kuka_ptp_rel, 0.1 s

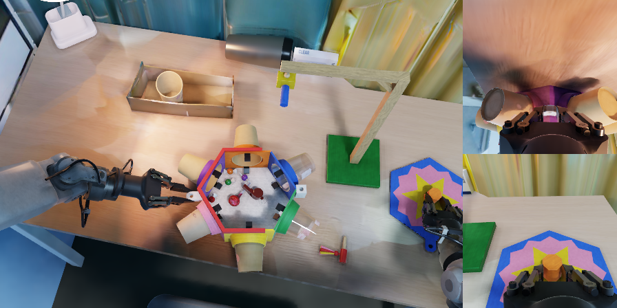R joints 6 25 -94 84 99 20 16, 567 -423 28, 79 1 -62, 2 -100 0, 30. L joints -1 -39 84 -68 122 31 -38, 454 146 51, 16 -85 -50, 98 18 0, 22. Camera 120 -13 1089, 40 7 -91, 18 -98 0

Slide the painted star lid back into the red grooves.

R: PTP_REL {A1 1.76, A2 -2.03, A3 -0.17, A4 2.42, A5 -1.55, A6 -1.51, A7 -0.03}
R: GRIP(0.0)
L: GRIP(0.0)
